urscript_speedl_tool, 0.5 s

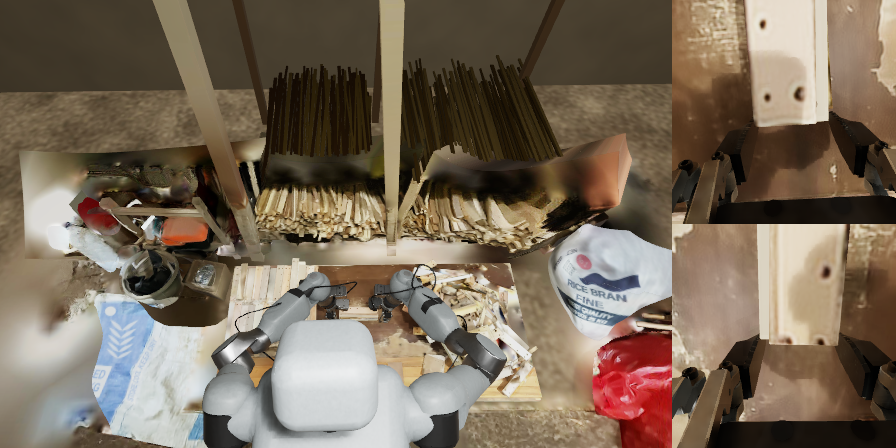R 141 1525 529, -17 99 0, 1 0 100, 56. L -39 1525 528, 17 98 -1, -2 0 -100, 57. Camera 1542, -2 84 54, 100 3 0

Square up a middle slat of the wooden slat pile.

speedl(in_tool([0.021, 0.000, 0.002, -0.01, 0.01, 0.01]), a=5) # right
rq_move(87) # right
speedl(in_tool([0.020, 0.001, 0.004, 0.00, 0.00, 0.01]), a=5) # left
rq_move(88) # left
